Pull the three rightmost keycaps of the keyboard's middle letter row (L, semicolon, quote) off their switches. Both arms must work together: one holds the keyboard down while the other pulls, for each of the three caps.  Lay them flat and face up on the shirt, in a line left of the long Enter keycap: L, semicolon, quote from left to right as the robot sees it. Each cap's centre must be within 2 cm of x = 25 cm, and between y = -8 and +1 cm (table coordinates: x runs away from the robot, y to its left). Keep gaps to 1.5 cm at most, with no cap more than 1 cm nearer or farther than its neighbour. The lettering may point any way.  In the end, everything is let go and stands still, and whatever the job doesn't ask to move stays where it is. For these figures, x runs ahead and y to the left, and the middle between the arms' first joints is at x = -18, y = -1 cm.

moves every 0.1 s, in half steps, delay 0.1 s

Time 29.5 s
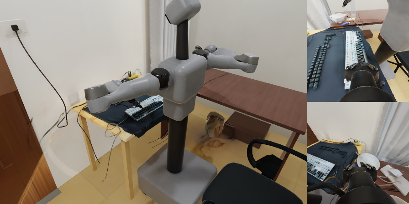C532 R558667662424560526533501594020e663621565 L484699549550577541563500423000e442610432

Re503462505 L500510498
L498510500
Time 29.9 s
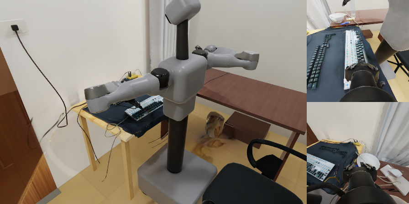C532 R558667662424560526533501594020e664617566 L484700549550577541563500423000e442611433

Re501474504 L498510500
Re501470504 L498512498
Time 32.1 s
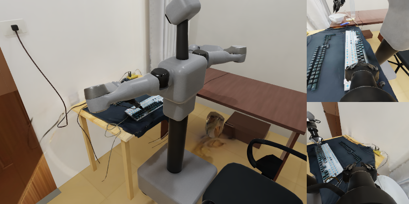C532 R519670642422562491479489597020e655616602 L484700549550576541563501422000e442611433

R398508381521438496500e419490624 L497510495
R410510373524434495500e404482621 L497510495
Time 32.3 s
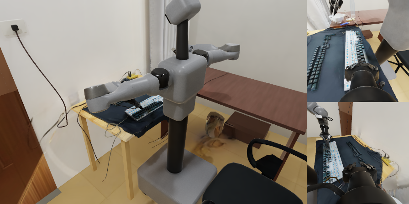C532 R508671631427565479459483590020e648616615 L484700549550576541563501422000e442611433

R425514366526432493500e391474614 L497510495
R441518370528432493500e379464604 L497510495
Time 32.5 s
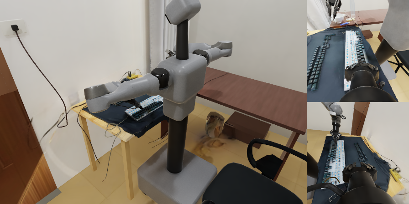C532 R499672618435569468439476575020e638614628 L484700549550576541563501422000e442611433

R461526370530432492500e371458590 L497510495
R477528381535434491500e364444576 L497510495
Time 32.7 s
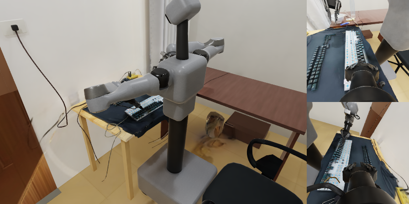C532 R493674604445574461422471556020e625610638 L484700549550576541563501422000e442611433

R492530390535434491500e359440559 L497510495
R506536403535434491500e359436543 L497510495
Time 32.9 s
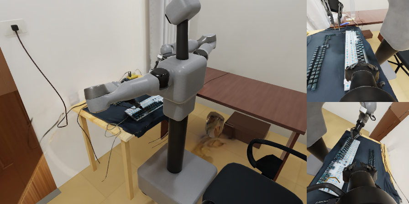C532 R491677592457580459410469532020e610604645 L484700549550576541563501422000e442611433

R516538420537436491500e360432525 L497510495
R526540434537440491500e363430509 L497510495
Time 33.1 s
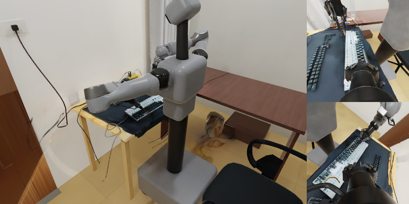C532 R492681582469587460405469506020e596598649 L484700549550576541563501422000e442611433

R531540449537442491500e371430494 L497510495
R534540464535446491500e377432481 L497510495
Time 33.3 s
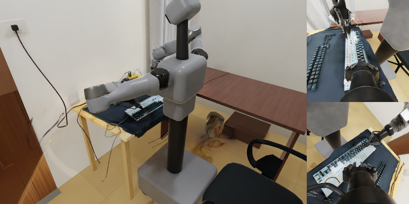C532 R494685576480592467406473482020e582591650 L484700549550576541563501422000e442611433

R533538478532450492500e390436471 L497510495
R531534490532454492500e401442465 L497510495
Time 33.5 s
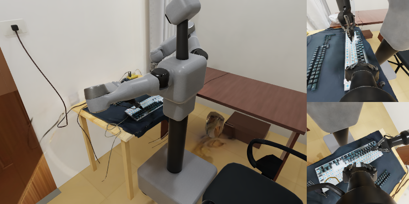C532 R498689572488596475410479461020e569584648 L484700549550576541563501422000e442611433

R529528500530460494500e412450462 L497510495
R525524505526464495500e426456460 L497510495
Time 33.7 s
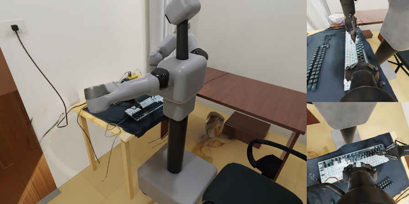C532 R501693571494599484417486445020e559579644 L484700549550576541563501422000e442611433

R523520509522470494500e438464463 L497510495
R516514509519476496500e450472467 L497510495
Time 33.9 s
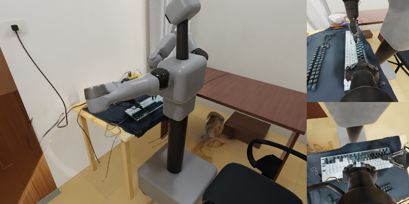C532 R503695571497600491425492435020e552575640 L484700549550576541563501422000e442611433

R510510510515484497500e464480474 L497510495
R506506509509492498500e481486484 L497510495
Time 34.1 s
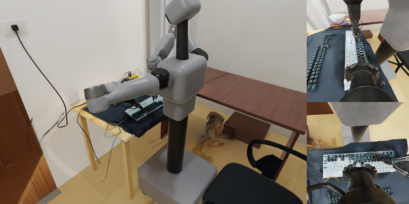C532 R505696571499600497430497429020e547572637 L484700549550576541563501422000e442611433

R500502508e493494493 L497510495
R499498506 L497510495
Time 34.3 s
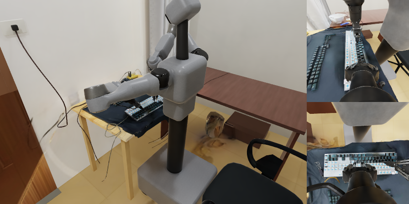C532 R506697572500600499431500427020e546571636 L484700549550576541563501422000e442611433

R497498504 L497510495
R497498504 L497510495
R497498504 L497510495
R497498504 L497510495
R497498504 L497510495
R499500504 L497510495
L497510495
L497510495
R498510502 L497510495
R496518501 L497510495
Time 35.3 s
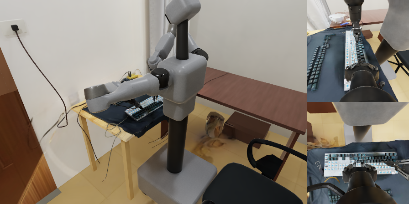C532 R505697572500600500432500427020e545571636 L484700549550576541563501422000e442611433

R498522500 L497510495
R500520500 L497510495
